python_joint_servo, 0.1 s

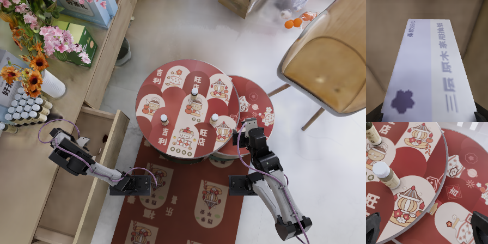R joints 19 45 42 -43 7 7, 241 -247 202, 70 12 -71, 17 -99 1, 88. L joints 56 118 66 -47 -18 69, 131 595 -16, -33 6 -94, -26 -97 3, 55. Camera 6 31 1262, 25 0 -97, 0 -100 0
right.servo_j([0.336, 0.781, 0.736, -0.749, 0.119, 0.114])
right.gripper.move(0.088)
left.servo_j([0.973, 2.057, 1.156, -0.813, -0.316, 1.211])
left.gripper.move(0.055)

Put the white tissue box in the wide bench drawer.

right.gripper.move(0.090)
left.servo_j([0.980, 2.155, 1.126, -0.710, -0.356, 1.213])
left.gripper.move(0.014)
